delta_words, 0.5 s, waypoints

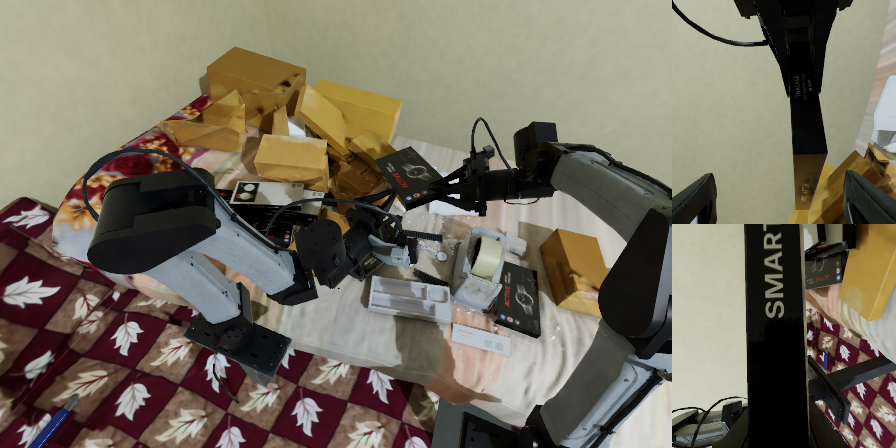R 205 433 450, -91 35 23, 31 93 -18, 20. L 114 435 403, 69 -13 71, 29 95 -11, 65. Camera 755, 1 77 64, 100 -1 0

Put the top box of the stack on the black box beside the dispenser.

R right 127 down 50 near 78 tipaway 8 cw 11 tipright 7 close 20 L left 100 down 85 away 91 tipnear 11 ccw 28 tipleft 25 open 1
